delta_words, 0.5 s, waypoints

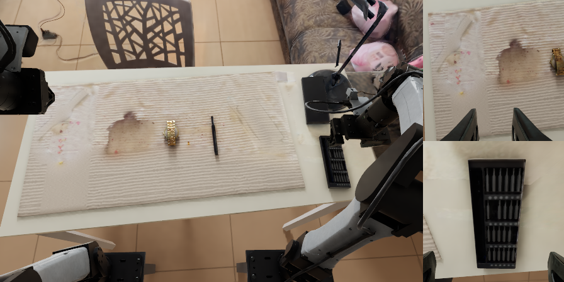R 395 624 302, -1 100 -2, 100 1 -1, 87. L -285 405 274, -2 87 50, 100 0 3, 29. Camera 728, 4 90 43, 100 -5 0

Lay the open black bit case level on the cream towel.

R right 7 down 77 near 17 tipaway 0 open 1 L right 0 tipaway 0 open 1
